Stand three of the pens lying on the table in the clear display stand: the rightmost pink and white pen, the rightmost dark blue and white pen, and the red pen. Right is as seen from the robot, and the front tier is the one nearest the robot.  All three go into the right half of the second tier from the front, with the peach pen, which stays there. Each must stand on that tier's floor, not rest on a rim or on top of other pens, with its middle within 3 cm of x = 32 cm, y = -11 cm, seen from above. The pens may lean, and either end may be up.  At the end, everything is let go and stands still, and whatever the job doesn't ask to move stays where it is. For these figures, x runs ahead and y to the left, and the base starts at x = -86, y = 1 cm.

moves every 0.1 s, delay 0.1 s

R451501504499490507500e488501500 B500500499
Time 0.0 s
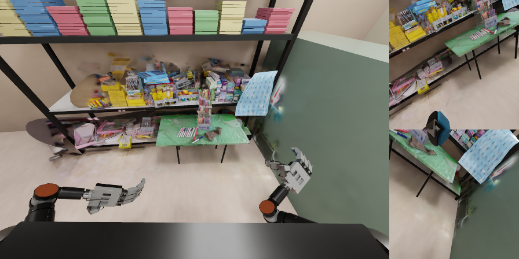C544 R622665355484572567401493485142e618634253 L390690330470538587595508529144e378640243 E500543

R341494502498469522500e462501501
R378493498499476517500e470500501
R364476481500473518500e467498499
R391479483499478514500e473498500
R426479481500485510500e482498499
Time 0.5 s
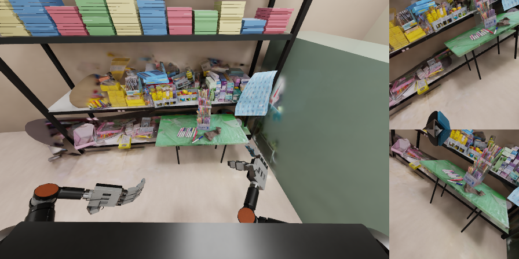C544 R554659352435561546426464443140e605634253 L390691329470538587595508529144e378640243 E500543

R452486486500490507500e488498499
R487496496
hold
hold
hold
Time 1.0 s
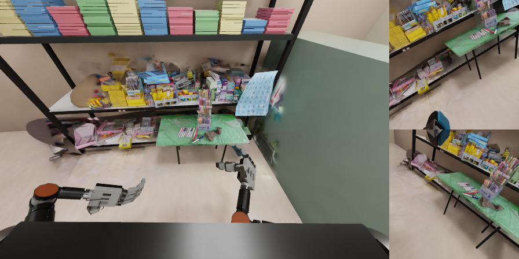C544 R543656349428557540433460437140e602634252 L390691330470538587595508529144e377640243 E500543

L497501500e498500500
L490503499499498503500e493499498
L480505499497497506500e487498496
L471508498497496508500e480497496
L462509498497494511500e475495493
L454509496496493512500e469492492
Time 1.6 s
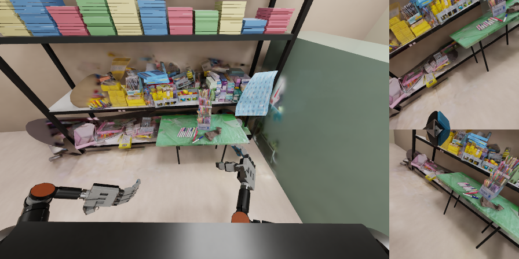C544 R543656349428557540433460437140e602634253 L379693329461538584592519535144e370639241 E500543

L447506495496492514500e464489492
L442504495496491516500e460485492
L439500495496491516500e457481493
L436495495497490517500e455476494
L434490496499490517500e454471495
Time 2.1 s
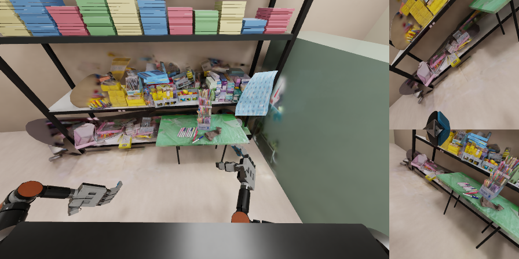C544 R543656349428557540433460437140e602634253 L344695327433527569572549550144e347628237 E500543

L436485496500490517500e455466497
L439480497501490517500e456461500
L442476499503491515500e458456503
L446473500504491514500e462451506
L452470501504492514500e467448511
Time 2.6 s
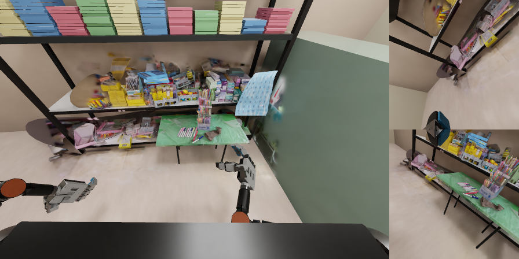C544 R543656349428557540433460437140e602634253 L314685326417505555545562564144e326610237 E500543

L457468503505494512500e472446514
L463467505506495510500e478444517
L468467505506496509500e484443521
L473466507506497508500e490443524
L479467509506497506500e497448525
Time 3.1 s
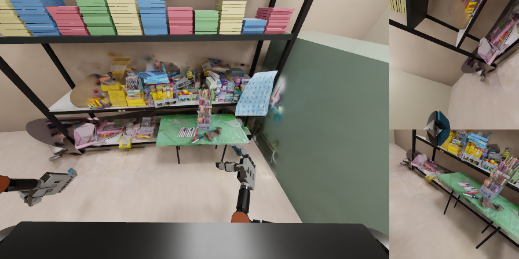C544 R543656349428557540433460437140e602634253 L291665329411480542523560577144e314577248 E500543

L485470510506499504500e502450527
L488471510506500503500e508451528
L492473510505499502500e512455529
L496475511504500501500e516461528
L499476512503501501500e518465527
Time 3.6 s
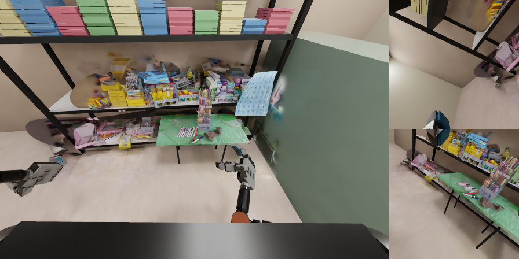C544 R543656349428557540433460437140e602634253 L286651335411473537519552584144e317553261 E500543

L501480510503501500500e520470525
L503482510503502500500e520474522
L504485508502501500500e519479519
L505487509502501499500e517483516
L505488510e515487513
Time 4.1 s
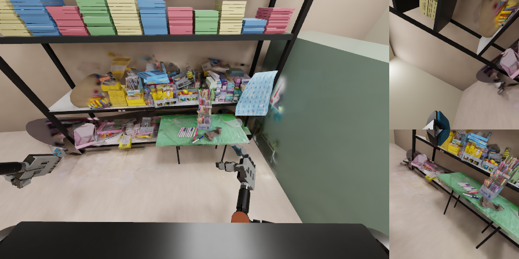C544 R543656349428557540433460437140e602634253 L287641340410473535520546587144e326539273 E500543

L504492506e512492510
L503495504e507497506
L502498502e503500503
hold
hold
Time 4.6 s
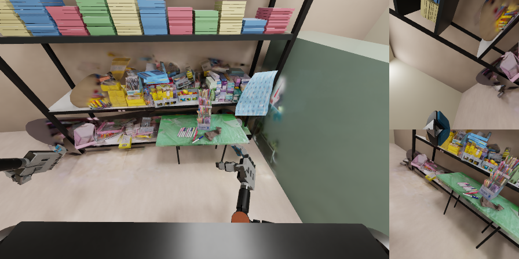C544 R543656349428557540433460437140e602634253 L289638342411472536521546587144e330535276 E500543

hold
hold
L500502499501500499500e497501497
L500507495501499497500e494504494
L502514491500498494500e492507493
L503522486501496491500e488512490
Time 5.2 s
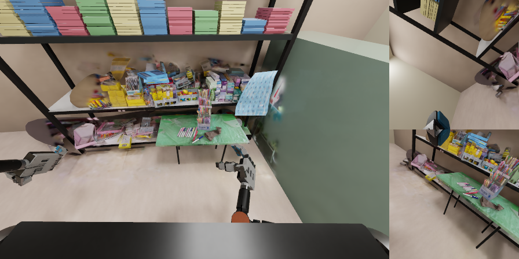C544 R543656349428557540433460437140e602634253 L289641341410475535522544587144e329536274 E500543

L504529481502494488500e484517485
L508534478502494485500e483520483
L511538476502493483500e482523480
L517541476503492482500e481529476
L523543475505491481500e482534473
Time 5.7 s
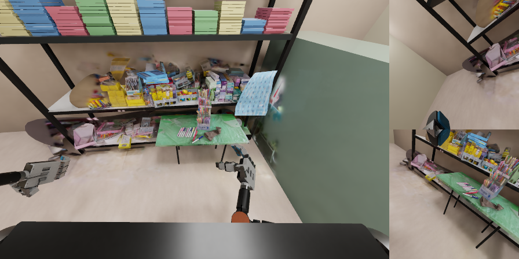C544 R543656349428557540433460437140e602634253 L295661328403503522522533592144e319549263 E500543

L529546474506490478500e485538471
L533546473505488476500e488541469
L540544476506489477500e491544467
L546541480509488476500e496548466
L550538480509486475500e501549465
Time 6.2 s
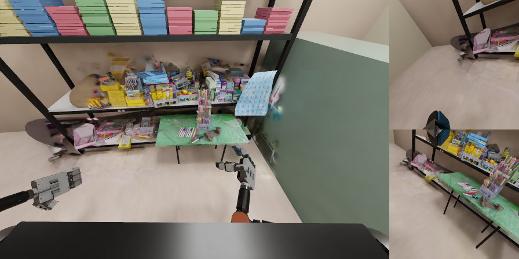C544 R543655349428557540433460437140e602634253 L313683316409540507514515598144e313569248 E500543

L554533484509486475500e507550466
L558528490510485475500e512552467
L558525488509484476500e519551466
L560519494510484477500e525550469
L558514496510483477500e530548472
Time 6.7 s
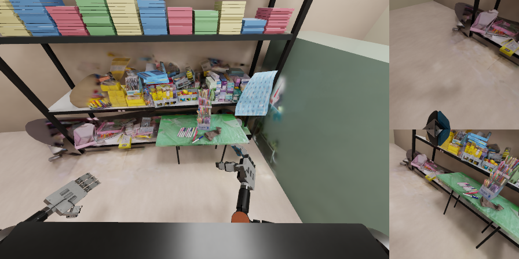C544 R543655349428557540433460437140e602634253 L343698309437577496487495599144e320597229 E500543

L557509499509483478500e535544474
L556506500509483479500e539541477
L554502501508482480500e542538480
L551499502507483481500e544533483
L547496503507484482500e544528486
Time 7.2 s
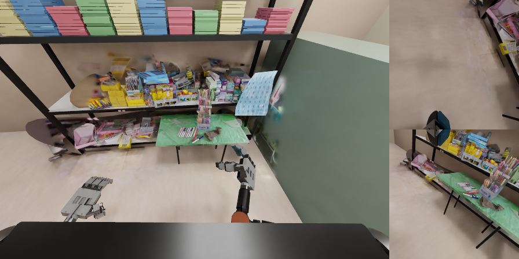C544 R543655349428557540433460437140e602634253 L373702309474597496452490587144e340619217 E500543

L543494504506484484500e544524489
L540493504505485485500e543520492
L536492503504486487500e540516494
L532492503503487488500e537512495
L528492503502490489500e532509497
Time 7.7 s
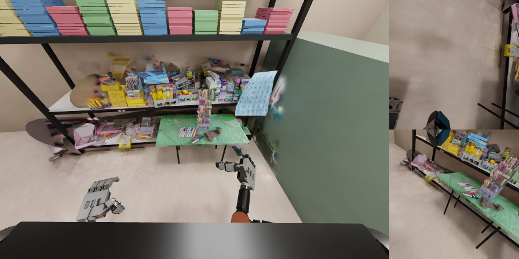C544 R543655349428557540433460437140e602634253 L395698311502600503427499568144e363631211 E500543

L522492502502491492500e527506498
L518494502502493494500e523505499
L513496502501495495500e516503499
L507497501500497497500e508501500
L503499500e502500500
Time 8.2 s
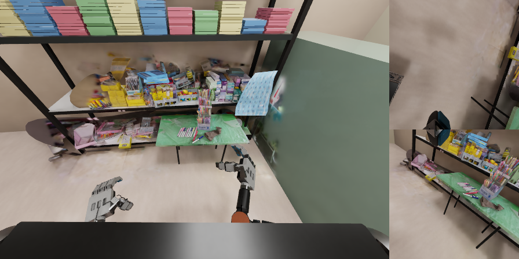C544 R543655349428557540433460437140e602634253 L404695312514599507419508558144e375634210 E500543

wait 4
B505498496
B509496493
B514494490
B517492487
B519491486
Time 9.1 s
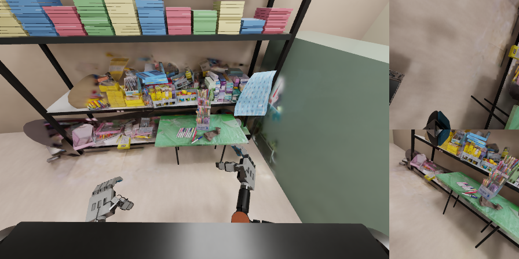C544 R543655349428557540433460438140e602634253 L405695313515599507419508558144e376634211 E500543

B519491486
B519491485
B519491485
B519491485
B519491485
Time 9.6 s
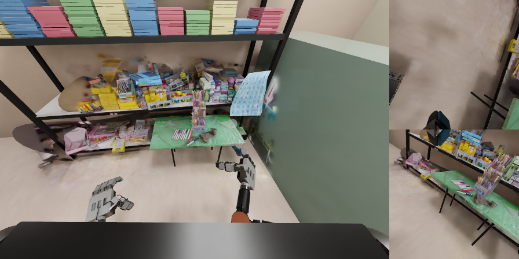C543 R541657351428557541433460438140e599635255 L403696315515599507419508558144e373635214 E500543

B519491485
B519491485
B519491485
B519491486
B519491485
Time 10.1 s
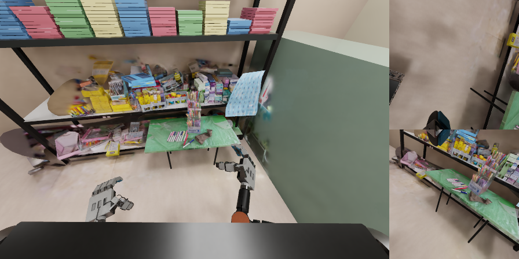C543 R544655352428557541433460438140e602634256 L406695316515599507419508558144e377634214 E500543

B519491486
B519491485
B519491485
B519491485
B519491485
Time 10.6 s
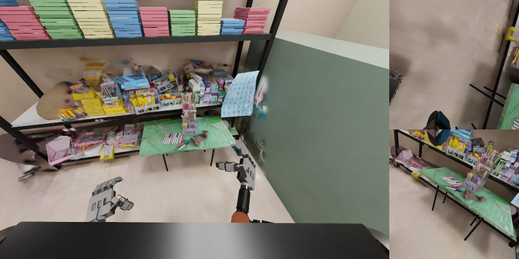C544 R543656351428557541433460438140e601634255 L405695315515599507419508558144e375634214 E500543

B519491485
B519491485
B519491485
B519491485
B519491485
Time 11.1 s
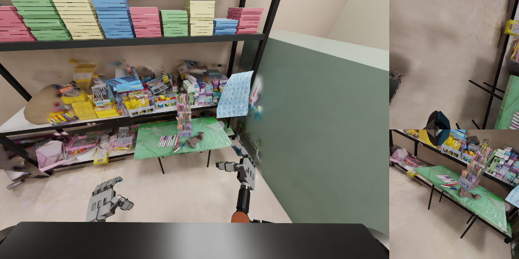C543 R543658355428557540433460438140e601636259 L405697319515599507419508558144e376637217 E500543

B520491485
B520491485
B520491485
B519491485
B519491485
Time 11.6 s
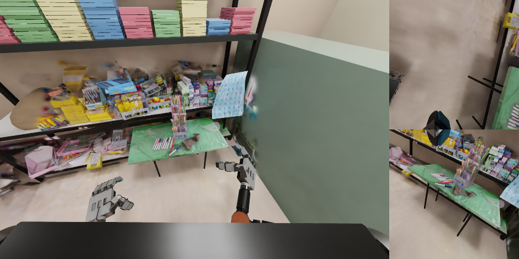C543 R545655352428557540433460437140e604633256 L407694315515599507419508558144e378634214 E500543

B519491485
B519491485
B519491486
B519491485
B519492486
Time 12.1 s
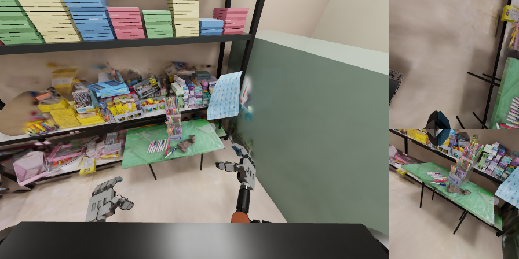C543 R545654354428557541433460438140e603632257 L407693318515599507419508558144e377633216 E500543

B519492485
B519492485
B519491485
B520491485
B520491485
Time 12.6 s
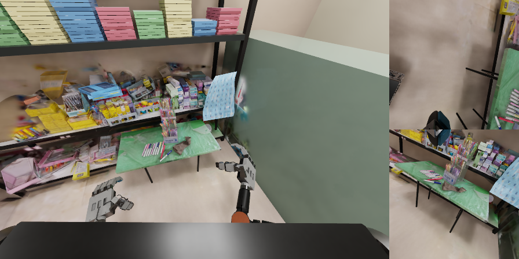C544 R541655351428557541433460438140e598633255 L402694316515599507419508558144e372634215 E500543

B520491485
B519491485
B519491485
B519491485
B519491485
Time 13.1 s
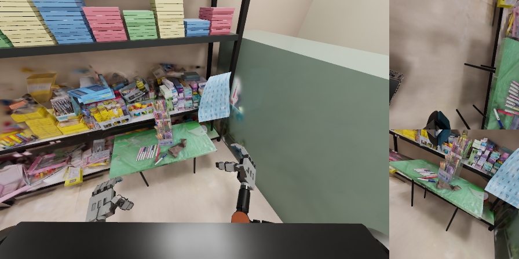C543 R545659350428557540433460437140e604637254 L407698314515599507419508557144e378637212 E500543

B519491485
B519492485
B519492485
B519492485
B520491485
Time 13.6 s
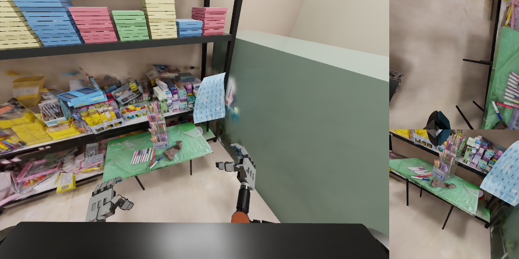C543 R546657355428557540434460437140e605635260 L408696318515599507418508557144e380635216 E500543

B520491485
B520491485
B520491485
B519491485
B519491486
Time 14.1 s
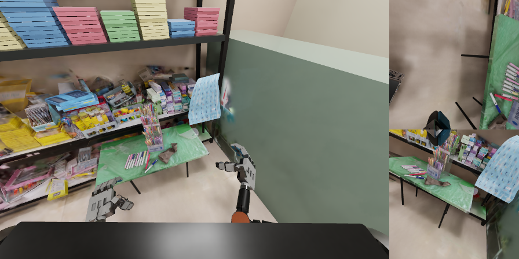C543 R544655352428557541433460438140e602633255 L406694316515599507419508558144e376633215 E500543

B519492486
B519492485
B519492485
B519492485
B519491485
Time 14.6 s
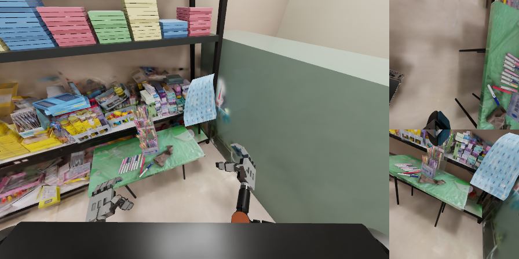C544 R544656352428557540433460438140e603635256 L406696316515599507419508558144e377635214 E500543

B519491485
B520491485
B520491485
B520492485
B520492485
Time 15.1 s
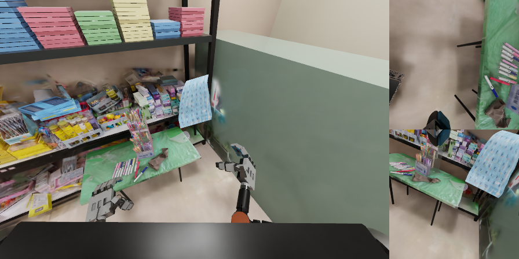C543 R543655358428557541433460438140e601634261 L405694322515599507419508558144e375634221 E500543

B519492485
B519491485
B519491485
B519491485
B520491485
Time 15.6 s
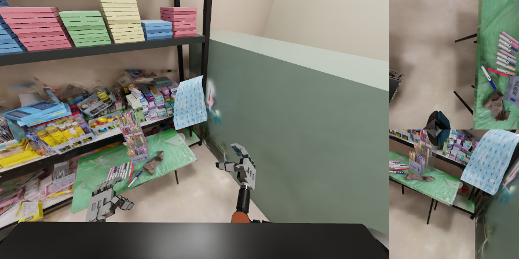C544 R542655350429557542432460439140e599634253 L403695316515599507420508559144e372634215 E500543

B520492485
B520492486
B519492486
B519492485
B519492485
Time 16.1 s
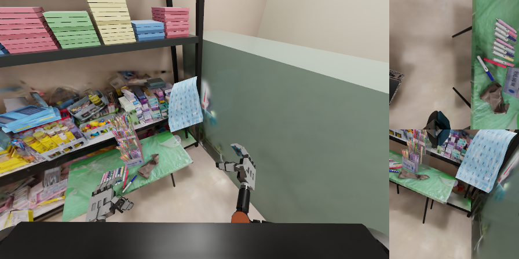C544 R544656352428557540433460437140e603634255 L406695315515599507419508557144e377635213 E500543

B519491485
B519491485
B520491485
B520492485
B515494489
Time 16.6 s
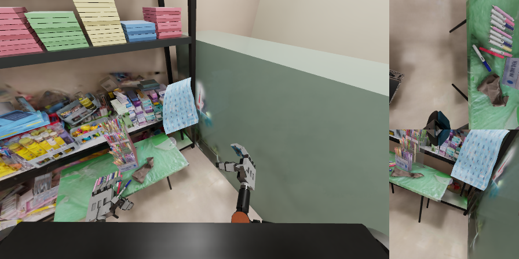C543 R542654350428557541433460438140e600633254 L404694314515599507419508558144e374633212 E500543

B511496493
B506498495
hold
hold
hold
